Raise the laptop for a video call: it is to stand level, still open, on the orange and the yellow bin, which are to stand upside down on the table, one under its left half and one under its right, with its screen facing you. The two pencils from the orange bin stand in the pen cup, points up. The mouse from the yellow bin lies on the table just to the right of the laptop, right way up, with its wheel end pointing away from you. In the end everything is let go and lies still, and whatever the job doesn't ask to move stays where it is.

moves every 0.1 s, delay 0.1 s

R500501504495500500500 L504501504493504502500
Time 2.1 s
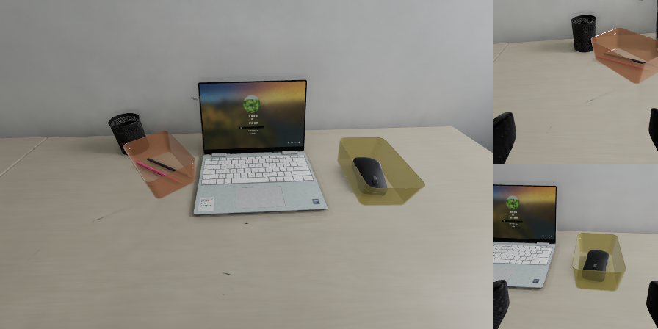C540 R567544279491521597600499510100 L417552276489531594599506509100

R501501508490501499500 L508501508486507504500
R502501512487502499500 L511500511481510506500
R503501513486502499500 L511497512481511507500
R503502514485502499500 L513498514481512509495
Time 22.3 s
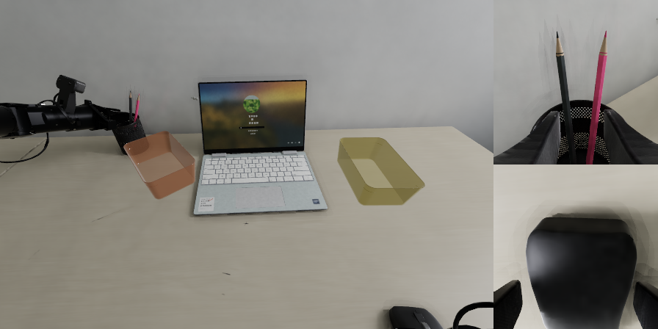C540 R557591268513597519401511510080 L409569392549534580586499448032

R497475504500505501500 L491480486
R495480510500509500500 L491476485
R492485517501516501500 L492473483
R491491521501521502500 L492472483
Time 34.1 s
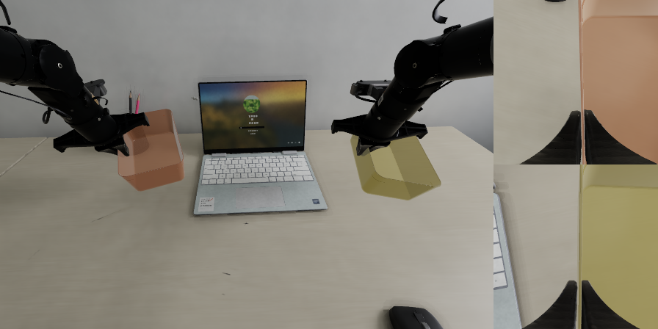C540 R561571352506593537599501484001 L429570350500590543594486531002

R505482499514512511500 L499483497515518509500
R505483499515512511500 L499483497515518510500
R505484499515511511500 L499484497515517511500
R505485498515511512500 L498484497515516511500
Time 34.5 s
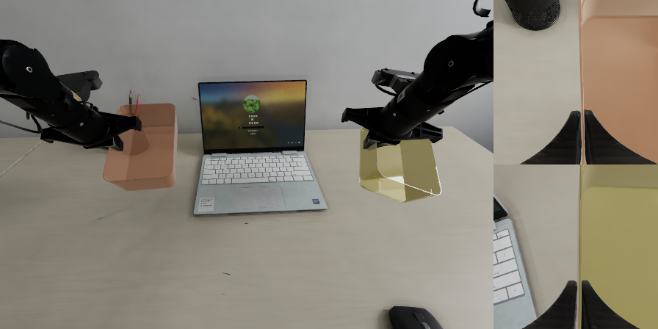C540 R562565350501587550595515472001 L429564348502583556599493508002

R505486498514511512500 L498486496515516512500
R505487498514512513500 L498487496515516513500
R505487499514512513500 L498489496515516514500
R505488499513512513500 L498490496514516515500
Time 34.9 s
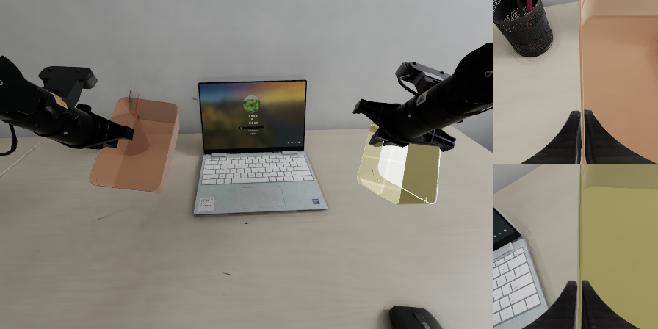C540 R563561348497579561588530464001 L429560345503574567599505489002

R505490498513511513500 L498492496514515516500
R506492497513511513500 L498493496514515516500
R506494497513510513500 L498495496513514517500
R506495497513510513500 L499496496513514517500
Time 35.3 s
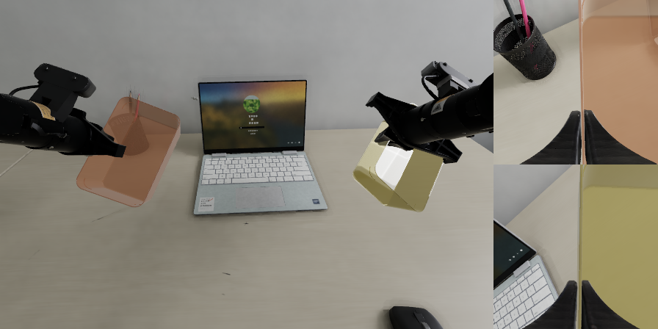C540 R564559346495571570577547458001 L428558343505565576593525473002

R506495497513510513500 L498497495513513518500
R506495497512511514500 L498497495513512518500
R507496497512511514500 L498497495513511518500
R507496496512511515500 L498497494513511518500
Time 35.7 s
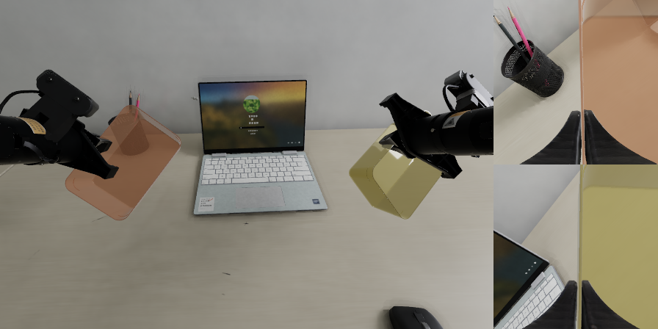C540 R565559343494562578565562456001 L428558340506557582580547462002

R507497496512511515500 L498498494512510518500
R508497495512510515500 L498499494512510519500
R508498495512510515500 L498500494512510520500
R508499494512510515500 L498501493511509520500
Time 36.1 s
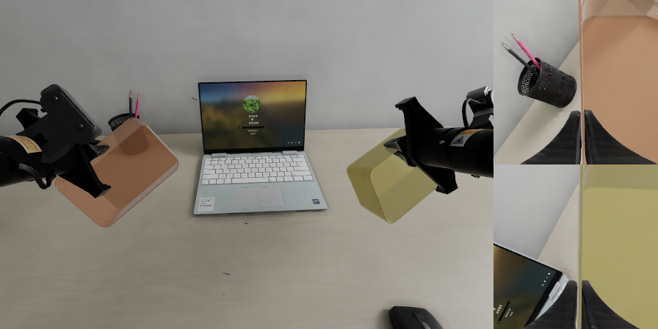C540 R567560341494553585548576456001 L428559338506548587562567459002

R507501494511510515500 L498503493510509520500
R508504494511510516500 L498506493509508520500
R508510493509510516500 L498510493508508521500
R508513493508510516500 L498513492508508522500
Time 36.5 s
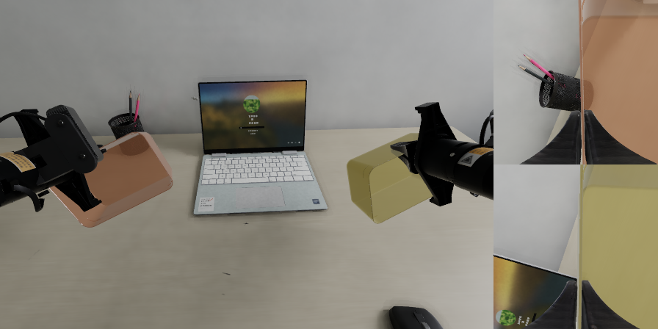C540 R568560338496542591531587461001 L428559335507540592539583461002

R508515493507509514500 L498515492507507521500
R507514494507507512500 L498516492506506520500
R505510496505505508500 L498512495504504514500
R504509497504503505500 L498511496503502510500
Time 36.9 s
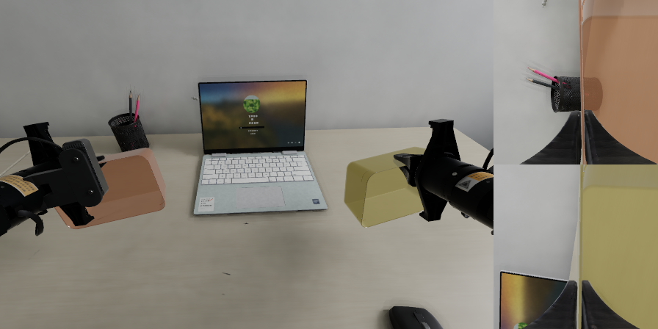C540 R570564336498536593514592464001 L427563333506535594515592465002

R503509498503503504500 L499511497502501506500
R503510498502502503500 L499513497501501505500
R503507499502502503500 L499510497501501503500
R502507499 L499510498
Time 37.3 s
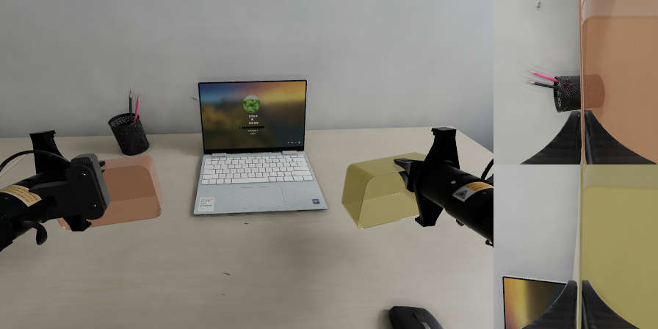C540 R571566335499534594509594466001 L427565332506533594506594467002

R502508499 L499511498
R502509499 L500513499
R502508499 L500512498
R501505499 L500508498
